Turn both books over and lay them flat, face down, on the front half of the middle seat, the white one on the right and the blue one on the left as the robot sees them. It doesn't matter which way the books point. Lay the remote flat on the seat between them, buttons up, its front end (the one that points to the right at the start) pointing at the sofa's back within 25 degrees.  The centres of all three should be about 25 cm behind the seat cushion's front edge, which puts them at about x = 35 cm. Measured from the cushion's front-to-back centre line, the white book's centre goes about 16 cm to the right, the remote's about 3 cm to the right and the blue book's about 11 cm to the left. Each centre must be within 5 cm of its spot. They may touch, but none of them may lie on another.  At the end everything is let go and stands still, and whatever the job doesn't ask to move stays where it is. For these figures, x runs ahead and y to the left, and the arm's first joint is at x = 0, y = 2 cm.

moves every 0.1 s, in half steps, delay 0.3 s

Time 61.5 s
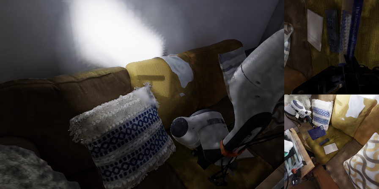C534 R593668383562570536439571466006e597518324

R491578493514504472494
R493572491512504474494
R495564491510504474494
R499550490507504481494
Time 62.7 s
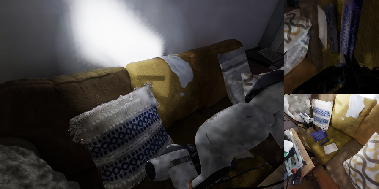C534 R588688383577543547462590480006e589557320

R514524488499508492494e501534522
R516518487497508494494e501522522
R518512487497508494494
R517506489497508494494
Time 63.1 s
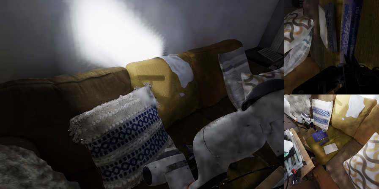C534 R587691382578540548464592482006e589562321

R517506489497506494494
R517506491497506494494
R515506494497504496494
R510506499
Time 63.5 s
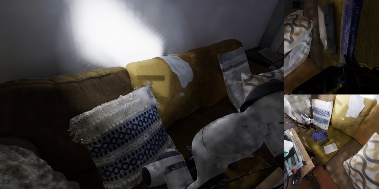C534 R588692382579540546465592482006e589563322

R506504499
R502504498
hold
hold
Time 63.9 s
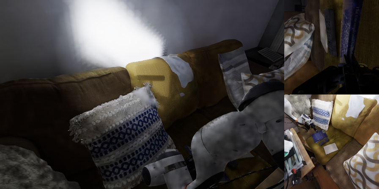C534 R589692381581539544466592482006e589564323

hold
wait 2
R500508500499500504530
R500514500497500507530
R500528500492500513528
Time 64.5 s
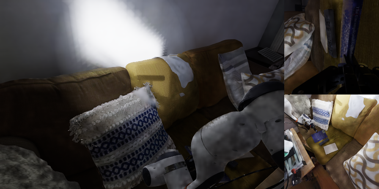C534 R590692381581539544466592482006e589564323

R500542502489500520519
R490542498487500524510
R480534491487500524500
R475500479489502522500
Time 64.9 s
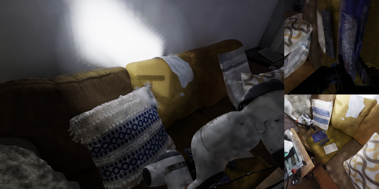C534 R589696381579543544463591479034e589564324

R472472472487502522500
R485426468486502526500
R501390467482504531500
R521354467479504535500e524266500
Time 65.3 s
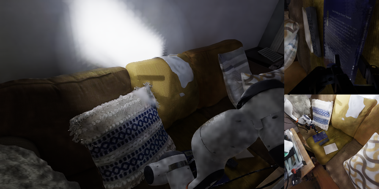C534 R586700380575552542455586475036e589560325

R535332464477502538500e549242505
R540364470482500529500
R546368471482500529500
R547374473480500531500
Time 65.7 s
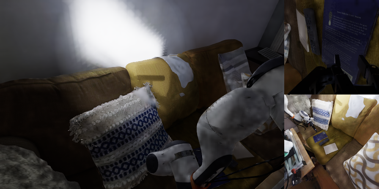C534 R582687377566565537443576470036e590541325

R541384478482498529500
R538388480484498529500
R530410483485498522500
R527432488487498518500
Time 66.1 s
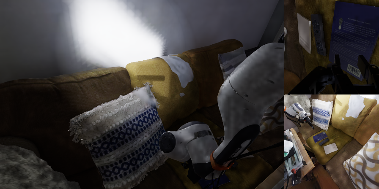C534 R586670373558575532433566465036e597518326

R521458493490496512500
R516478498493496509500
R510488502495494507500
R507494503495494507500
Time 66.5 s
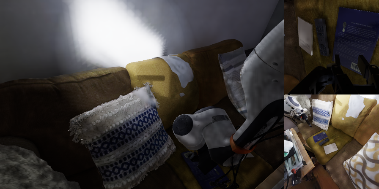C534 R589659371552580528428559464036e604505328

R505494505495494505500
R503492506495496505500
R503490506497496505500
R502490502
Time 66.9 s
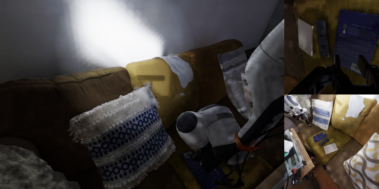C534 R589659371551581527428558463036e606502328

R502494498
R501496496
hold
hold
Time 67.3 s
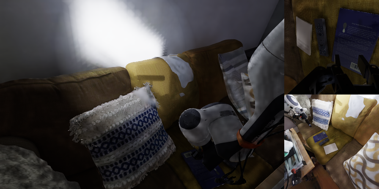C534 R590658372549583527427556461036e607501328

hold
R498504502
R498504502
R498504502
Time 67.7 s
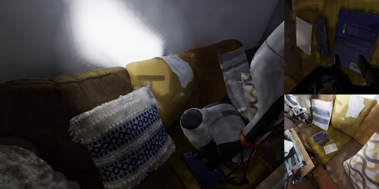C534 R590657371549583527427556460036e608500328

R498504502
R498504502
R498504500
R498504500
R498504500
R498504500
R498504500
R498504500
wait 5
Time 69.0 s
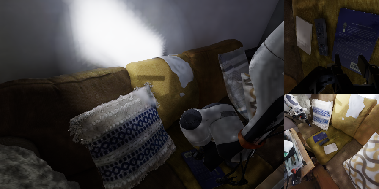C534 R590658371549583527428556460036e607501328

done
